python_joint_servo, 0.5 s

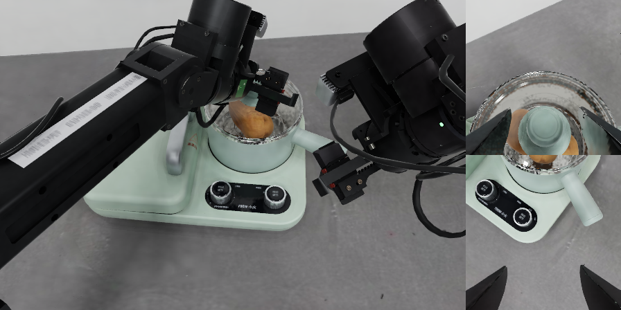R joints 27 87 89 -65 -2 1, 329 -143 217, 36 18 -91, 45 -90 0, 61. L joints -36 126 119 -29 0 0, 512 -56 192, 64 -45 -62, -58 -82 0, 55. Camera 73 16 607, 59 -5 -81, -9 -100 0
right.servo_j([0.466, 1.514, 1.554, -1.127, -0.028, 0.016])
right.gripper.move(0.061)
left.servo_j([-0.625, 2.204, 2.072, -0.510, 0.006, 0.007])
left.gripper.move(0.055)

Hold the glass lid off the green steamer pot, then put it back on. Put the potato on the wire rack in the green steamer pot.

left.servo_j([-0.629, 2.094, 2.089, -0.661, -0.001, -0.001])
left.gripper.move(0.056)
